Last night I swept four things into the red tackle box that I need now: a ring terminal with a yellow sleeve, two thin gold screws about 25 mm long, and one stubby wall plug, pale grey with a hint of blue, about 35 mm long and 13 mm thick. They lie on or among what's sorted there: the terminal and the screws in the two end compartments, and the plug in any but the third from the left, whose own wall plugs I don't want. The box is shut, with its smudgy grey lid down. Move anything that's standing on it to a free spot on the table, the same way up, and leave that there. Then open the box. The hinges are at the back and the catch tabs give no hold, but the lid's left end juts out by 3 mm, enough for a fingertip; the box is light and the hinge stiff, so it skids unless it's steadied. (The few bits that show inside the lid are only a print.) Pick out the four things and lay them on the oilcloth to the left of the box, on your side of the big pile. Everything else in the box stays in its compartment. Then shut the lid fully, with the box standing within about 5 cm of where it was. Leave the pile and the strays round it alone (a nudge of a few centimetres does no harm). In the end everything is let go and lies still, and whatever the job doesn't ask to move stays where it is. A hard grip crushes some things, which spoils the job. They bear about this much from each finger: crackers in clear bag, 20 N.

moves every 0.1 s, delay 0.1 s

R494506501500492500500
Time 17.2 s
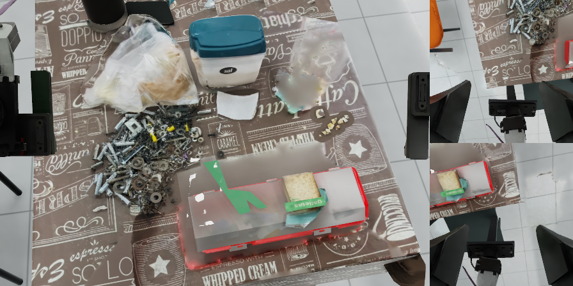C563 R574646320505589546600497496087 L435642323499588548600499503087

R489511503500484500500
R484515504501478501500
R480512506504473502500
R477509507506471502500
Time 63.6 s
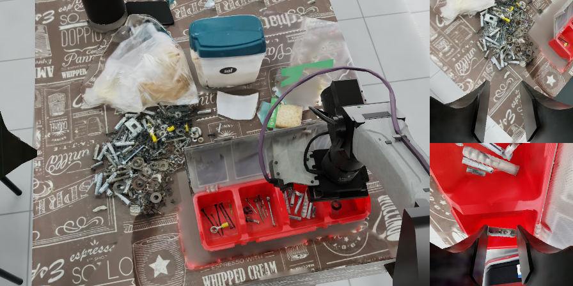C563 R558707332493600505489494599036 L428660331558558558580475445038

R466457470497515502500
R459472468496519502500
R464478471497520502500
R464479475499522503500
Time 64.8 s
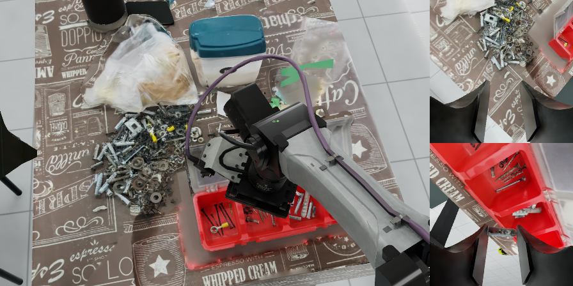C563 R526698318491599506531497595036 L428660331558558558580475445038

R460488492504523502500
R459488493504524502500
R463487494504522502500
R461487494505523503500
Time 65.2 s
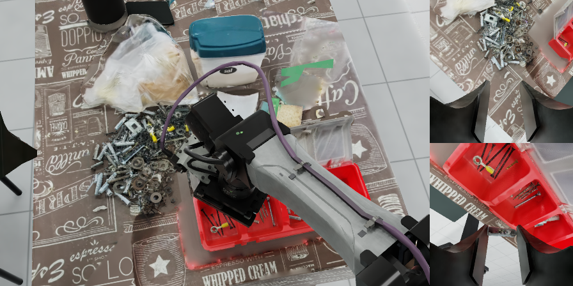C563 R512697314491599508550497587036 L428660331558558558580475445038

R460487493505525503500
R463487494505523502500
R459487494504523503500
R459487493504524503500
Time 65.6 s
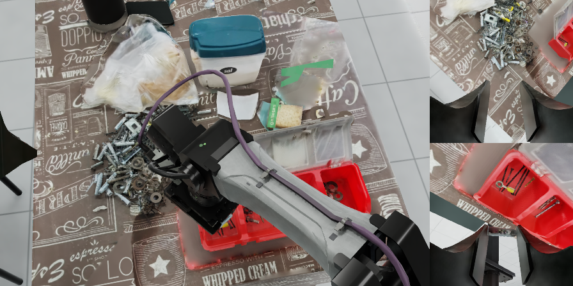C563 R500697311491599512565497576036 L428660331558558558580475445038

R463488494504522502500
R464490491504524502500
R464491491504527502500
R462496490504525502500
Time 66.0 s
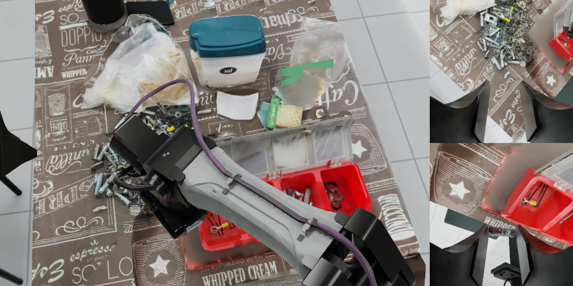C563 R487698309491598515578497563036 L428660331558558558580475445038

R460500489504522501500
R466501490503517501500
R467506491503515501500
R469509492504513501500
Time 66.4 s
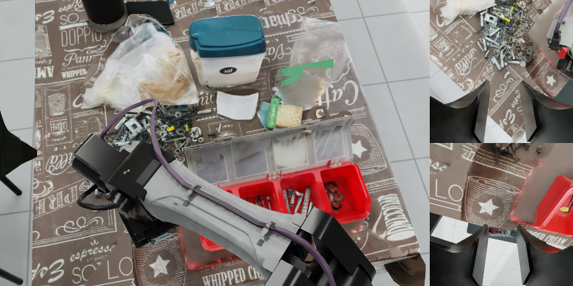C563 R474702306493598517587497549036 L428660331558558558580475445038

R466513493504512501500
R473506495504509501500
R473506497505508502500
R475503498505508503500
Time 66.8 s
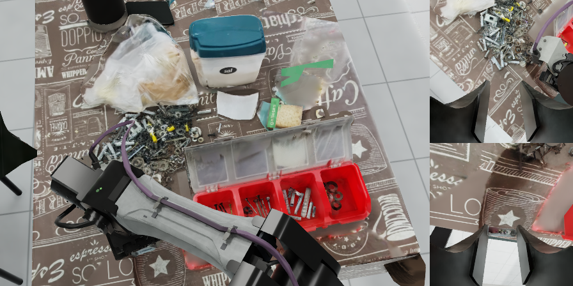C563 R467710302497599516591496542036 L428660331558558558580475445038

R474504499506508503500
R476505498505507502500
R479502498505506502500
R483497500505505502500
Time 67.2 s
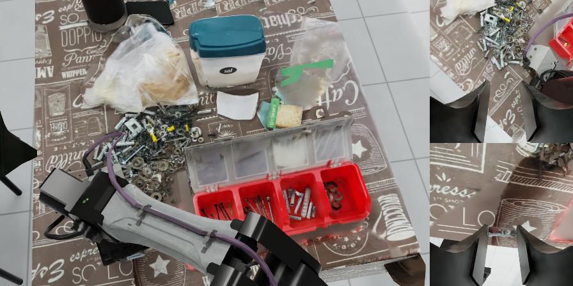C563 R461715301497598518593496537036 L428660331558558558580475445038

R487495501505504502500
R490495502504503502500
R491497502504503502500
R492499501504502501500
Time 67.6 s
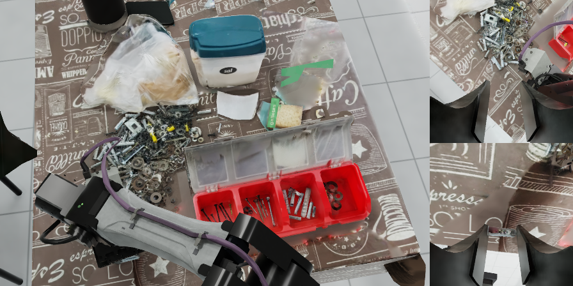C563 R459718301496598518594497535036 L428660331558558558580475445038

R494501500504502501500
R495502499503502500500
R497501498503502499500
R498499498503502499500
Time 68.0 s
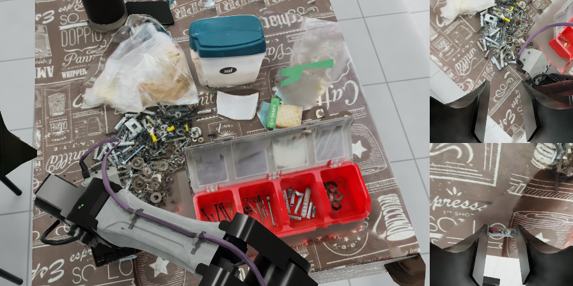C563 R457719302495598519594498534036 L428660331558558558580475445038

R499497498503501499500
R499496498503501499500
R499496497503501499500
R500495497503501499500
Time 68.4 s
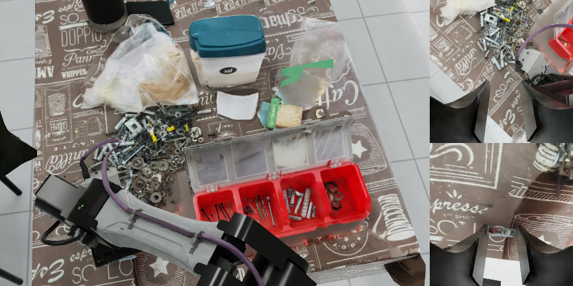C563 R457720302495598520594498534036 L428660331558558558580475445038

R500495497
R500495498
R501496499
R501496500
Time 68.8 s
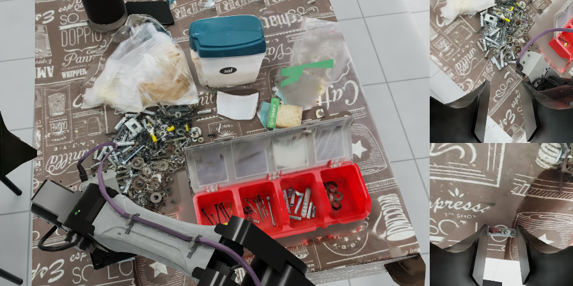C563 R457720301496598522594497534036 L428660331558558558580475445038

R501496500
R501496501
R501496500
R501496500
R500496500
R501496500
R500496500
R501496500
R501496500
R500496500
R500497500
R500497500
R500497500
R500497501
R500497500
R500498500
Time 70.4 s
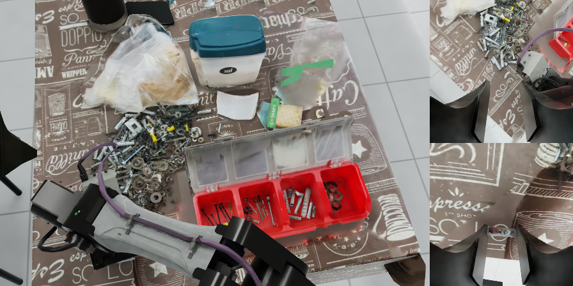C563 R457720301495597522594497533036 L428660331558558558580475445038

hold
hold
hold
R500500500500500499514
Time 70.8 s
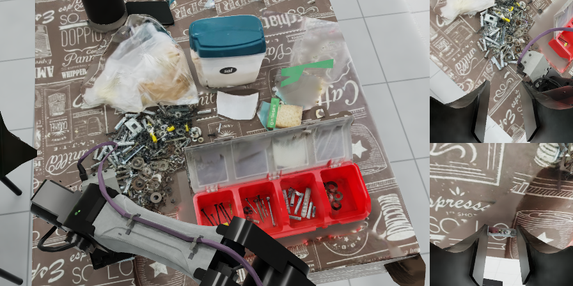C563 R457719301495597522594497533036 L428660331558558558580475445038

R500500500500500499505
hold
R498500501500500500495
R497500502
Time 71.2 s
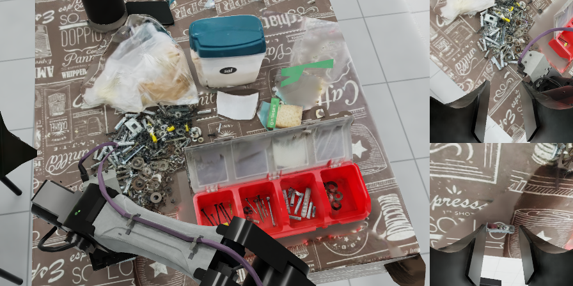C563 R457719301496598522594496533041 L428660331558558558580475445038

R497500502
R497500501
R508484503499504501500
R517467505499508501500
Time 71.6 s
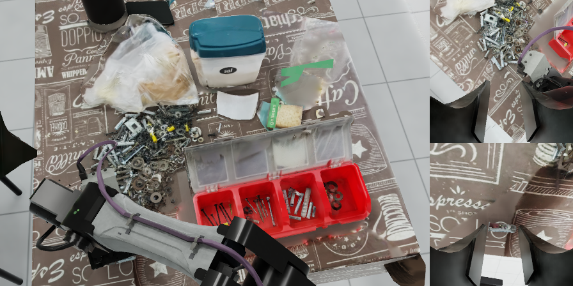C563 R457718301496597522594497533041 L428660331558558558580475445038

R534455509498515502500
R547446514498522504500
R555457516497525504500
R555474512495525502500
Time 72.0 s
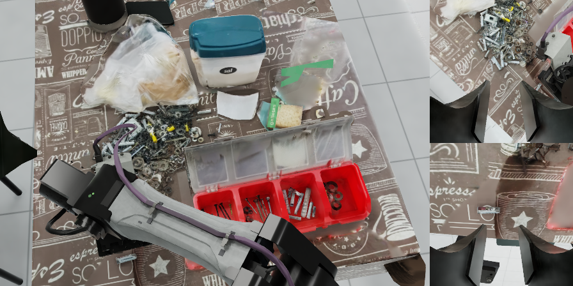C563 R462707303496597523597499524041 L428660331558558558580475445038

R538494503494518500500
R533504500493518500500
R534506500493521501500
R541504503493524503500
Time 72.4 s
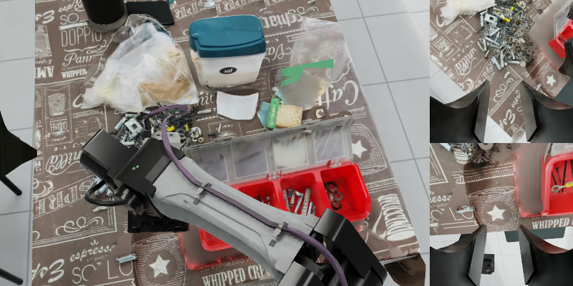C563 R477700308500598522600500501041 L428660331558558558580475445038

R544499508494527506500
R530499506496520506500
R526500505496519507500
R527503505496520507500
